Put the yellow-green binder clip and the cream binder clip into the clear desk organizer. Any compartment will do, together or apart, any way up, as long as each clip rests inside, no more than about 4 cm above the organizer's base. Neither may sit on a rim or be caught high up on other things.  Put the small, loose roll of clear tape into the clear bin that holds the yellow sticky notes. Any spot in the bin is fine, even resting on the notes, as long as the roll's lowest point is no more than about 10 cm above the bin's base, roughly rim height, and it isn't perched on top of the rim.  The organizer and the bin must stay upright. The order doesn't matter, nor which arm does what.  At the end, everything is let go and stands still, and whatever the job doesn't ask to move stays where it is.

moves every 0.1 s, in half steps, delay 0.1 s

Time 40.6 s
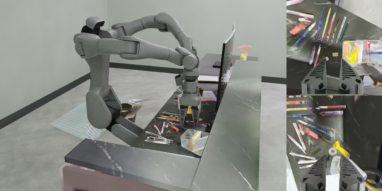C520 R560680625500599488591496459059e484583612 L578680698517598509501490600058e529552753 E500527

R497524505497510503500e515494520 L496524501504494501500e489498461
R506510500496508501500 L504508492
R504510499498508501500 L501510496501498497500
R498516501498506501500 L500514500504496499500
R496516501499506503500 L498516501e493500473
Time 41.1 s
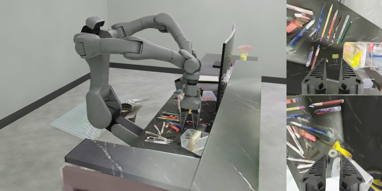C520 R561685625497599486588496452059e487584617 L578685698517598513497487599058e528553747 E500527

R497516503501508502500e509496514 L498516501502496499500e491498473
R495514504501506502500e508490510 L502504493
R506498500
R505498503
hold
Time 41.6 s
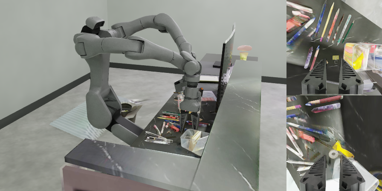C520 R560688625495599486586497449059e489584619 L577687698517597515496486599058e527553743 E500527

hold
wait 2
R496514499 L501514504
R495524497 L504524505
R491526499 L504526507
R494518500 L504518505
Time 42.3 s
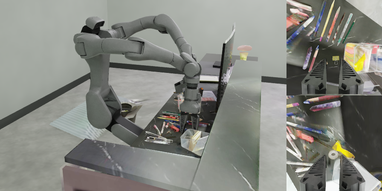C520 R560690625496599486586496449059e489585619 L578690699517598514495486599058e527555743 E500527

R496516501 L503514503
R499514503 L503514503e495502485
R501514502 L501514504e495502485
R501514502 L501508497
R501510502e500496500 L502508499
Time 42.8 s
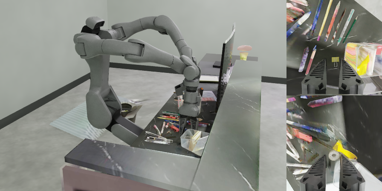C520 R559694624495599486586497448059e488587618 L579694700517597515495486599058e527556741 E500527

R501508502e500494500 L501508502
R506502498 L499508503
R504502499499500498495 L499506503502502499495
R502500499499500498495 L501504502502502499495
R498500501500500500492 L501502502500500500492
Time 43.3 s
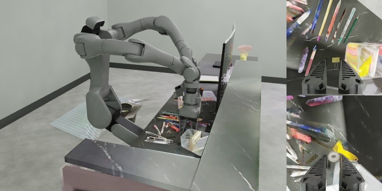C520 R559696624496599486586496449055e489587619 L579695700517597514495486599055e527557741 E500527

R498500501500500500492 L501502502500500500492
R500498500500500500492 L501500502500500500492
R500498500500502500492 L501500502500502500492
R500498500500502500492 L501500502500502500492
R500500500500500500492 L498500501500500500492
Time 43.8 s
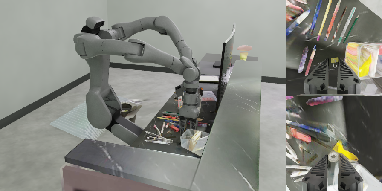C520 R559696624496599486586496449044e488587618 L579695700517597514495486599037e527557741 E500527

R501500502500500500495 L500500500500500500492
R501500502500500500495 L502500499500500500492
R500500500500500500506 L500500500500500500492
L498500501500500500495
L500500500500500500495
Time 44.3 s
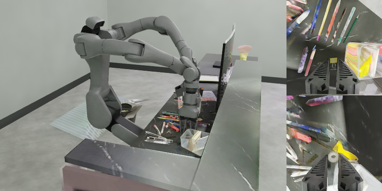C520 R559696624496599486586496449043e488587619 L579695700517597514495486599029e527557741 E500527

L502500499500500500506
hold
hold
hold
R490500509 L499484498
R482498521 L500466500499500503500
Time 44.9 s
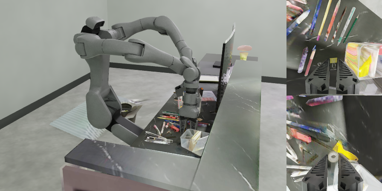C520 R559696625496599486586496448043e488587618 L579695700517597515495486599029e527557741 E500527

R481496525 L499454498497500503500
R482494523 L499454498495500504500
R487480517503486501500 L499454496495500504500
R492466513503472501500 L501454497497500503500
R500454506502464499500 L501454497497500505500
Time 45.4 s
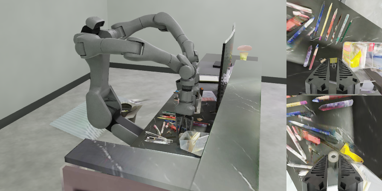C520 R554693631495599487589498454043e487584616 L579685700514598512496488599029e526551745 E500527

R504448505504462499500 L502452499495498504500
R506446504504462501500 L503454503495498504500
R504446505504460501500 L502454506495500504500e487472506
R504448505504460499500 L506456511495500504500e487472506
R503450503503462501500 L510454511497500503500
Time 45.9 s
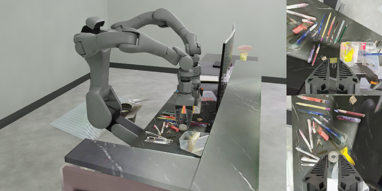C520 R554681633498599490599500485043e482573610 L578675701510599509496491600029e525546748 E500527

R504458494503462501500e482456489 L509462520495500504500
R506464485504460501500e479460488 L510470530495500504500
R510468480506460498500 L512476536496500506500
R508478468504460499500 L514480537496500506500
R505490458503462501500 L514488542e500492519
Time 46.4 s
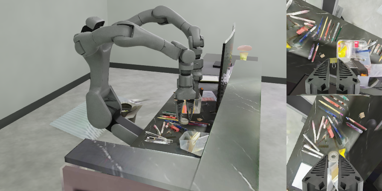C520 R554672630501600493598501520043e477565607 L580667708506600505498495600029e525543754 E500527

R507496451503462503500e491500492 L514492542497498503500e497492518
R505502450503462503500e496502495 L513490534
R510496455504460501500 L512494536495500504500
R506500456504464501500 L512498536
R502506461503470503500 L511500532497500503500
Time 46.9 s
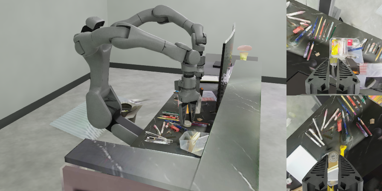C520 R556671618501600497585501552043e475567604 L583666718503600503498497600029e525543759 E500527

R501504470503476501500e511508509 L509500527
R499506484501486502500e507494508 L506500517
R503498491502488499500 L504502511
R504498488502486499500 L504502513
R498502482501488502500 L502500514498498501500
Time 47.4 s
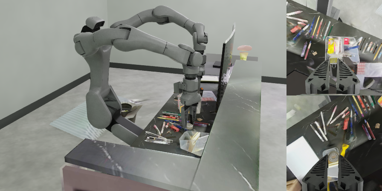C520 R557671612501600499576500565043e477569605 L585666723502600502498498600029e526544762 E500527

R500504487501488502500 L504500511
R498504488501488502500e512502511 L504498511499500503500e501500496
R498504488501490502500e512498511 L504498511
R504498492500488500500 L504498505
R501500496500492500500
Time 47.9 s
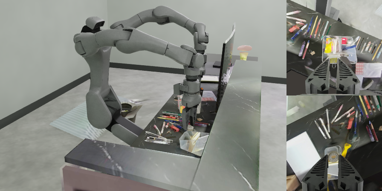C520 R558671609500600500570500572043e479571607 L586666726500600501498499600029e526544763 E500527

R497504497
R497504499
R497504499
R496502499
R496502499
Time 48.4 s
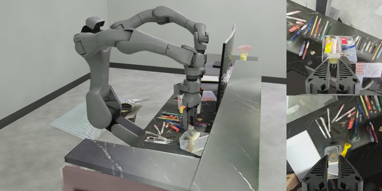C520 R558671608500600500568500573043e480572608 L586666726500600501497499600029e527545763 E500527

hold
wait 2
R496512493 L501526502
R491526490500498500500 L501552502
R492542494 L497570505
R496550499 L496572501
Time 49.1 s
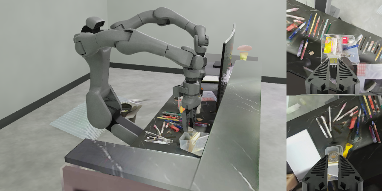C520 R557674607501600500567500574043e479573607 L587672726501600500497500600029e528547763 E500527

R496542499 L496558501
R497534499 L496550501e511528503
R500528500 L501544502e510526505
R499524498 L498540501
R501520497 L500532500
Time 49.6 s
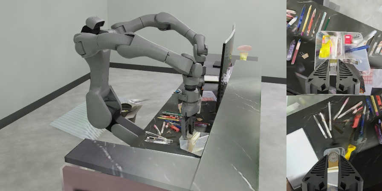C520 R556683607500600500567500574043e480577607 L586685727500600501497499600029e531554762 E500527

R501516497 L501524497
R501512497 L501518497
R501510497 L501514497
R501512497 L503512497
R501512497 L503512497
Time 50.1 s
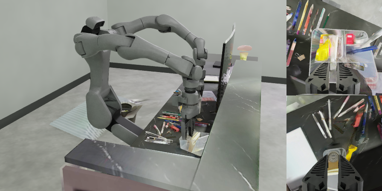C520 R556686607500600500567500574043e480579608 L586691727500600501497499600029e532557762 E500527

R501512497 L501514496
R501512497 L501512496
R501510496 L501510497
R501506496500502500514 L503504497499502498514
R501504497500500500507 L503500497499502498513
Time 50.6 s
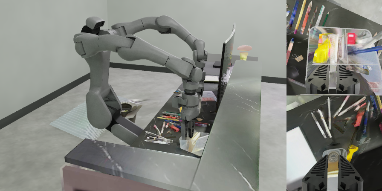C520 R556688607500600500567500574046e480580608 L586694727500600501497499600032e532559761 E500527

L501500497500500500507
L503498497
hold
L497500497
hold
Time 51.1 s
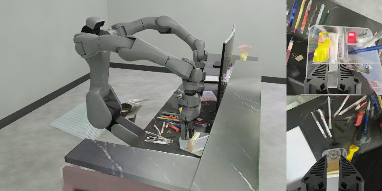C520 R556688607500600500567500574051e480580608 L586694727501600501498499600041e532559761 E500527

hold
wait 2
R500476500 L500472500
R500452500 L500444500
R503418503 L504406499
R503398503 L504384499
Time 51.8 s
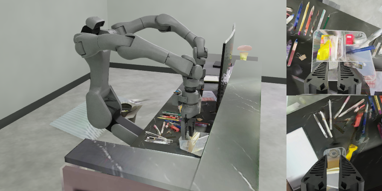C520 R556682607500600500567501574051e480577607 L585686727500600501497499600041e531555762 E500527

R504388501499500498511 L507388483499496496500
R503386501499500498511 L507400470498492494500e477448512
R503430503501500497506 L505444450499486490500e480460498
R504474501 L500482437500480487500
R501496502 L496498432503478489500
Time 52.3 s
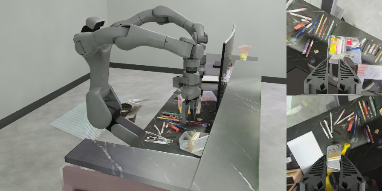C520 R556661607500600499567500574060e478567607 L585666718504600500489500599041e526543763 E500527

Re506484511 L501498451501486491500
R501498502e506482511 L500508454501486491500
R506490504 L499518439501478489500
L496522432500476487500
L496538442500478487500
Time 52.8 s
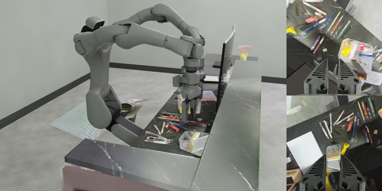C520 R556661607501600500567499574060e478565608 L585667703512599502471502596041e523541754 E500527

L496552451502478487500
Re508488510 L496554457503478489500
Re508486512 L496534476502488493500
R505494503 L499532485501490496500
L501534483500488494500
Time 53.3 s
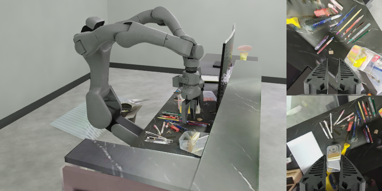C520 R556661607501600500567500574060e479564609 L584677693521598506456504590041e522544743 E500527

L499534484500490494500
L498528486501492496500
L498524488501494497500
L501518489499494498500
L501516491
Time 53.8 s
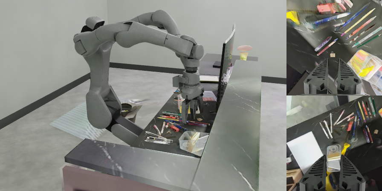C520 R556661607500600500567500574060e479563609 L584684690524597508449506586041e522549738 E500527

L503514495499496496500
L502512493
L498512494501496497500
L500512494
L501508496
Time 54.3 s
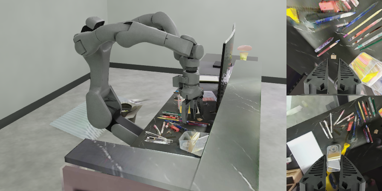C520 R556661607501600500567500574060e479563609 L584687688525596508446507584041e522551736 E500527

hold
hold
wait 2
L504512501
L507522502
L506524504
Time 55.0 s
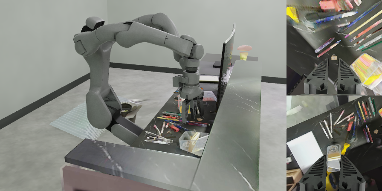C520 R556661607501600500567500574060e479563609 L584689687525596508446507584041e523553735 E500527

L504518507500502500500
L504514505
L506514506
L506516506
L506514504
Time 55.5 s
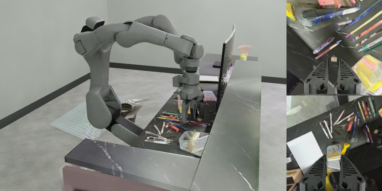C520 R556661607501600500567500574060e479563609 L585693688525596508446508584041e524555734 E500527

L504510505
L504508505
L506508504
L505504503501502497495
L503502503501502497495
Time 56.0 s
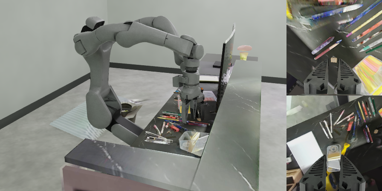C520 R556661607501600500567500574060e479563609 L585695688525596508446508584039e524557734 E500527

L502500506502502499492
L506500504502500499492
L504500505502500499492
L501500502500502500492
L501500502500500500492
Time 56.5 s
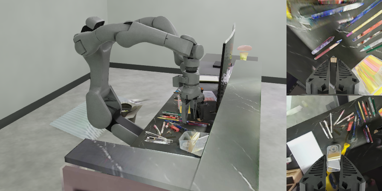C520 R556661607501600500567500574060e479563609 L586695688526596508447508584024e524557734 E500527

L501500502500500500492
L501500502500500500495
L501500502500500500495
L500500500500500500506
hold
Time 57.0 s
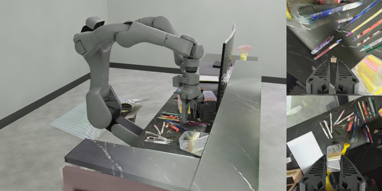C520 R556661607501600500567500574060e479563609 L586695688526596508447507584023e524557734 E500527

hold
hold
L499456509500512506500
L499412515500524513500
L509386520498528513500
L509386527498528513500
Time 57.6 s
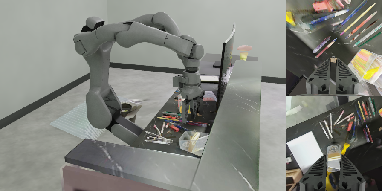C520 R556661607501600500567500574060e479563609 L584685691520598506456504590023e524551740 E500527

L509402547498530513500
L509420566498532513500
L506454576498526513500
L505478574497520511500
L504490568499518509500
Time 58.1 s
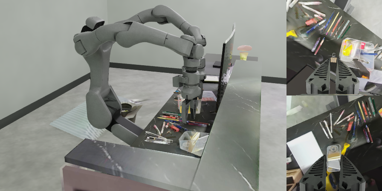C520 R556661607501600500567500574060e479563609 L585667705509600501481501598023e524542754 E500527

L504492543499512504500
L502496533499508504500
L503498535499508504500
L503500535499508504500
L501500529499508504500
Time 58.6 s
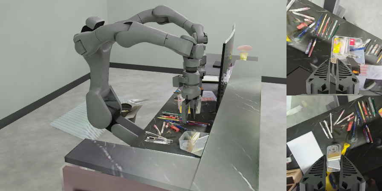C520 R556661607501600500567500574060e479563609 L586665716504600500491500600023e526543761 E500527

L501502523501506502500
L502502518501504502500
L501500515
L501502515501504502500e500500494
L501502515e499500492
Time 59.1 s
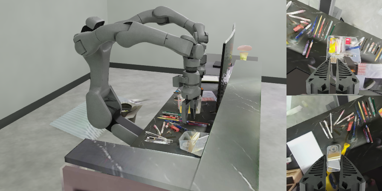C520 R556661607501600500567500574060e479563609 L586666722501600500495500600023e526544764 E500527

L502496506498504501500
L502496506
L504498505
hold
hold
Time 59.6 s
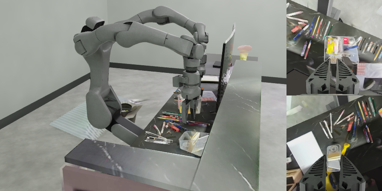C520 R556661607501600500567500574060e479563609 L586666724501600500497500600023e527545763 E500527

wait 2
L503518509501502502500
L504536520501504502500
L499560515
L497568505
L496556501
L496548501
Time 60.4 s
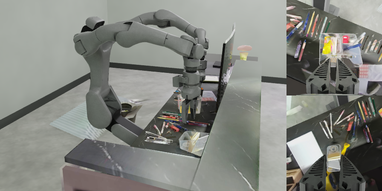C520 R556661607501600500567500574060e479563609 L587676726500600500499500600023e529550763 E500527

L498544501
L498540501
L498532501
L501526502
L501520502
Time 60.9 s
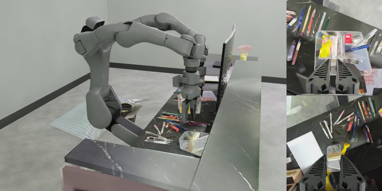C520 R556661607501600500567500574060e479563609 L586685726500600500499500600023e531555762 E500527

L500516500
L500514500
L500516500e504510507
L500516500
L499518503
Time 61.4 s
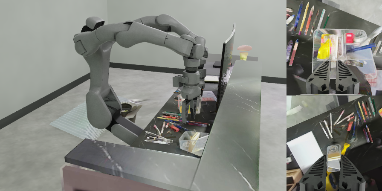C520 R556661607501600500567500574060e479563609 L586689726500600500499500600023e531557762 E500527

L501510502
L502504499499500498514
L501500497499500498514
L501498497500500500508
hold
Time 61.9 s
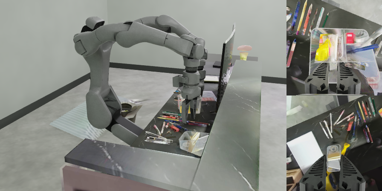C520 R556661607501600500567500574060e479563609 L586691727500600500499500600035e532558762 E500527

hold
L497500497
L497500497
hold
hold
